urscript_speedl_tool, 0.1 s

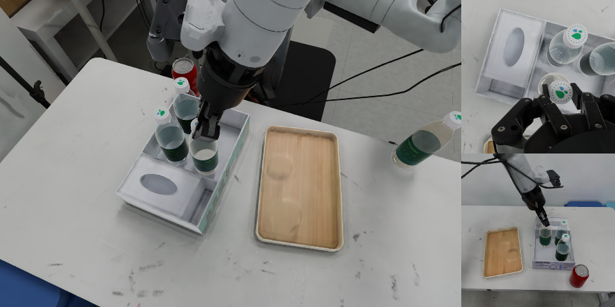R -58 403 265, -37 93 2, 6 0 100, 32. Camera 595, 0 89 46, 100 0 0

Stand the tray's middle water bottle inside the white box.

speedl(in_tool([-0.010, -0.006, 0.020, 0.00, 0.00, 0.00]), a=5)
rq_move(185)
